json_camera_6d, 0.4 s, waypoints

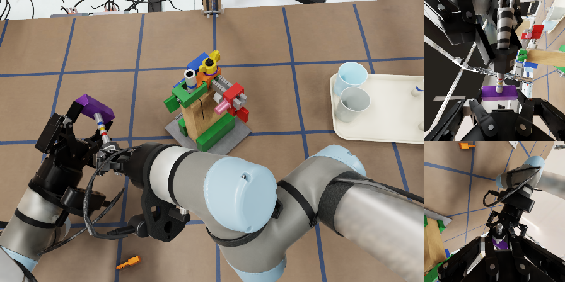R -175 26 560, -69 -10 71, -72 3 -69, 33. L -223 -57 604, 45 -89 11, 32 27 91, 81. Camera 809, -4 -41 -91
{"right": {"position": [-0.175, 0.026, 0.560], "rotation": [-0.049, 0.994, 0.097, -0.720, 0.032, -0.694], "gripper": 0.033}, "left": {"position": [-0.223, -0.057, 0.604], "rotation": [0.837, 0.369, -0.405, 0.318, 0.274, 0.908], "gripper": 0.081}}

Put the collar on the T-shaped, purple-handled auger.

{"right": {"position": [-0.177, 0.020, 0.562], "rotation": [-0.049, 0.994, 0.100, -0.719, 0.034, -0.694], "gripper": 0.000}, "left": {"position": [-0.223, -0.057, 0.604], "rotation": [0.837, 0.370, -0.404, 0.318, 0.274, 0.908], "gripper": 0.041}}
